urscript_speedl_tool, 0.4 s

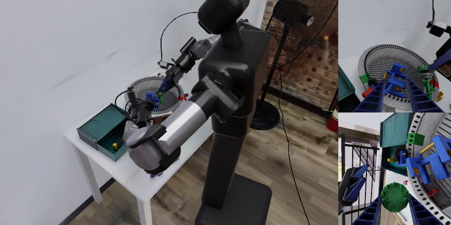R -40 841 1027, -70 49 -52, 22 84 49, 44. L -124 822 943, -5 21 98, 94 -32 12, 39. Camera 1044, 0 70 72, 100 -1 0

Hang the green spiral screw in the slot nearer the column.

speedl(in_tool([0.012, 0.022, -0.015, -0.13, 0.10, -0.69]), a=5) # right
rq_move(255) # right
speedl(in_tool([-0.012, -0.049, 0.006, -0.39, -0.25, 0.52]), a=5) # left
rq_move(162) # left
